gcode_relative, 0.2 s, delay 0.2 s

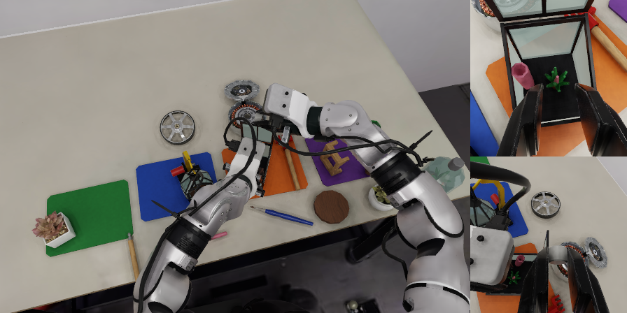R 428 -64 181, 53 71 -46, 85 -41 34, 17. L 389 -46 48, 61 -42 -67, -56 -83 0, 29. Camera 68 60 712, 47 -10 -88, -20 -98 0

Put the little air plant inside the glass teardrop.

T1 G91 G1 X0.0 Y0.0 Z0.0 A0.0 B0.0 C0.0 S15.1
T2 G91 G1 X3.7 Y-2.1 Z-3.9 A0.0 B0.0 C0.0 S27.9
